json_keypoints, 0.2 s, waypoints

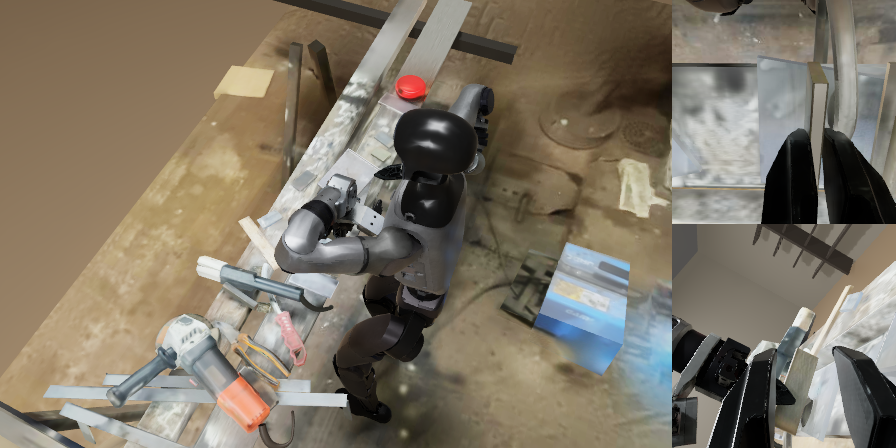R 124 -116 85, 80 59 11, 36 -32 -87, 26. L 147 54 46, 0 1 -100, -1 100 1, 6. Camera -124 682 1101, 23 -51 -83, -91 -41 0
{"right": {"points": [27.8, -187.2, 71.9, 115.1, -108.7, 105.7, 131.9, -123.6, 65.1]}, "left": {"points": [147.2, 52.6, 166.5, 147.0, 66.5, 46.6, 147.2, 40.5, 46.4]}}

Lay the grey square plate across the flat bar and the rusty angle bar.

{"right": {"points": [7.7, -185.3, 68.3, 110.0, -121.2, 86.7, 116.9, -136.1, 44.3]}, "left": {"points": [147.4, 53.0, 164.7, 145.7, 64.1, 44.8, 145.9, 44.1, 44.6]}}
